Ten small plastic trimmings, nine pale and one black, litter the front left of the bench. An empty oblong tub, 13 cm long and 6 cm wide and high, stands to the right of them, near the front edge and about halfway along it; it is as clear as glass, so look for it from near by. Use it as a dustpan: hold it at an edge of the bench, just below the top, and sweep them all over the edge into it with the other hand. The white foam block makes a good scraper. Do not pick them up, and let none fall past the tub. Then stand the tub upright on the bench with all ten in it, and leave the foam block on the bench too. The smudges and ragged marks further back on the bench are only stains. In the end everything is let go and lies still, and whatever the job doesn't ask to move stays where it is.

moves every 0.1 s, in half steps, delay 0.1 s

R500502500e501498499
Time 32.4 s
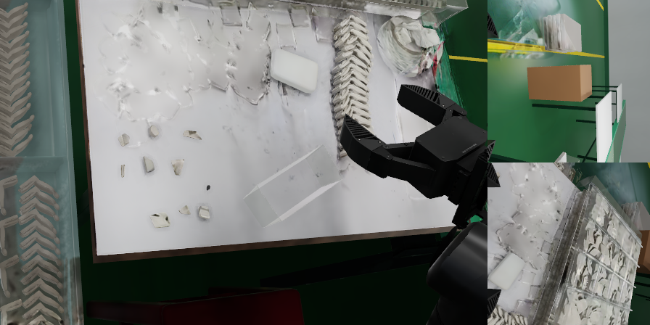C560 R600630321458560569585499553095e614639219 L429631322498528596600501502095e438659202

R501508499497496497500e505494497
R505516497494492495500e512488492
R508524497493488493500e518482489
R511532494488484492500e522476485
R514538491487482491500e527470484
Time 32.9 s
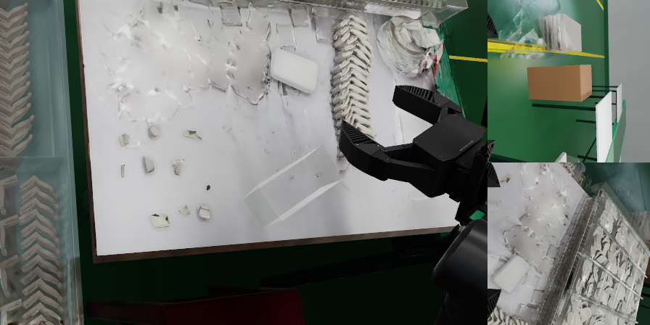C560 R601633320456564563581498559095e617636217 L429631322498528596600501502095e438659202

R514542488484478491500e530464481
R518546483484476491500e534458483
R519546479484474491500e534454483
R521548476483472492500e536448487
R521544473481470494500e536442492
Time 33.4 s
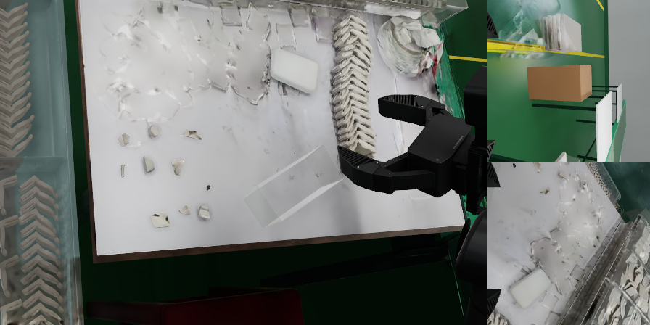C560 R603643316449575543565500576095e625626213 L429631322498528596600501502095e438659202

R524542470481470497500e535440497
R522536469483468498500e533436502
R524532468484470499500e530434508
R524526470485470502500e526434516
R525520472486470504500e522436523
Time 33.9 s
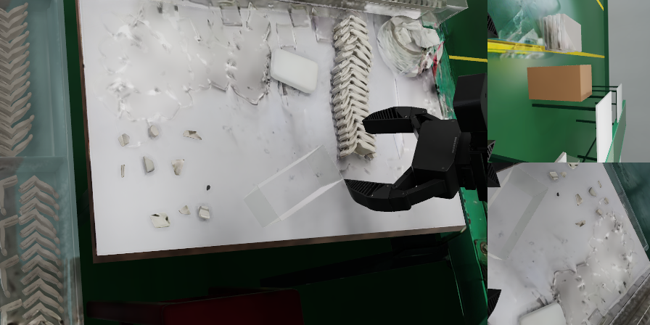C560 R607652309441580515539511592095e633610214 L429631322498528596600501502095e438659202

R524514476489470503500e519438530
R520508481492472503500e515442535
R519504488495472506500e509446541
R518502492496474507500e507452546
R517502496497476506500e501458550
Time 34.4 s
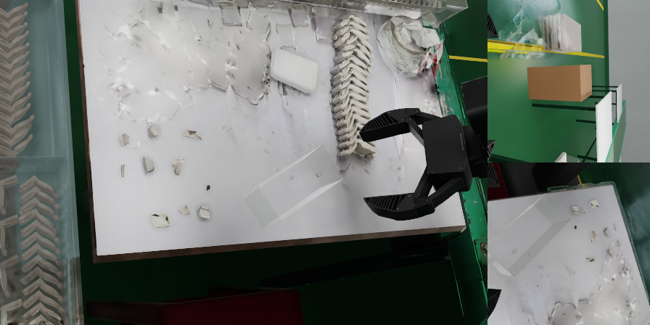C560 R611653304436577493510518598095e637595223 L429631322498528596600501502095e438659202

R513500501500476506500e497466551
R510500504503476505500e494472551
R507500507505478507500e491480551
R505502510506480505500e489486552
R503506511506482505500e487492550
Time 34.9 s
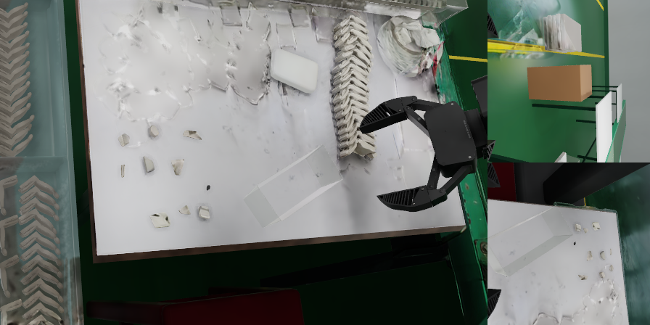C560 R612652306434573481487514598095e636587236 L429631322498528596600501502095e438659202

R501506511507482504500e486496549
R501510511506484503500e485500543
R499506513507486504500e487504539
R499510510509486502500e488508532
R499510507507488501500e489508525
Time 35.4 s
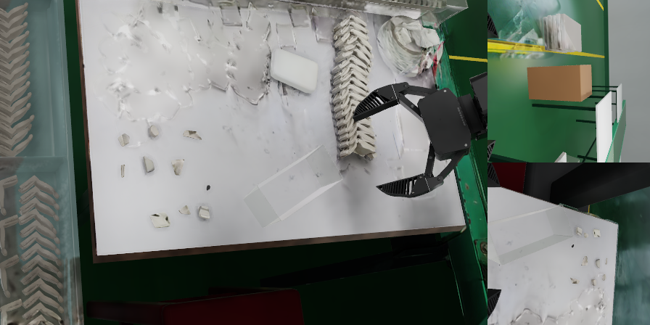C560 R611653309434572476471505596095e633586247 L429631322498528596600501502095e438659202

R497508506504492501500e490506520
R499504504504494501500e492504515
R500504500e496502507
Re497502503
hold
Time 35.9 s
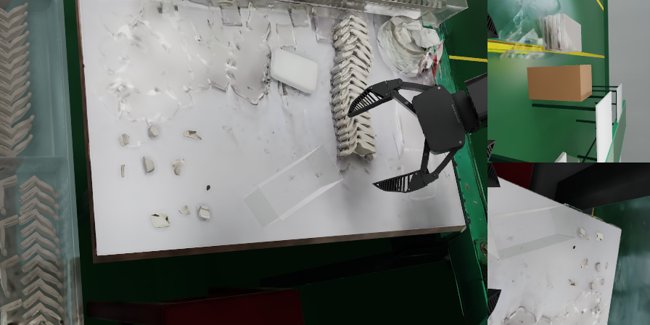C560 R611654310435572475465501594095e630588252 L429631322498528596600501502095e438659202

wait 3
R496508499500496500500e493504510
R483532492499486501500e485510529
R472558480497476500500e473518548
R470570470497470497500e467524551
R477562469497472497500e468524544
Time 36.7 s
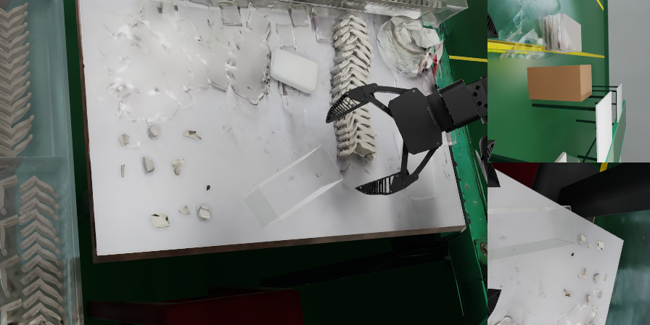C560 R606661308438572467453500588095e627590258 L429631322498528596600501502095e438659202

R486542477497480497500e476518530
R498520487497492497500e491508510
R503506497
hold
hold
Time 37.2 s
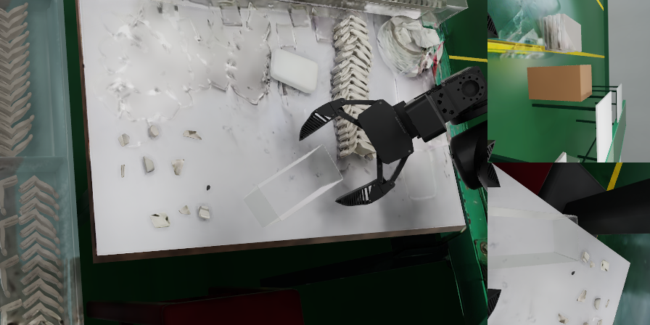C560 R603668305443572460443501582095e623593264 L429631322498528596600501502095e438659202

hold
hold
R500500500500500500460
R500500500500500500460
R500500500500500500460
R500500500500500500460
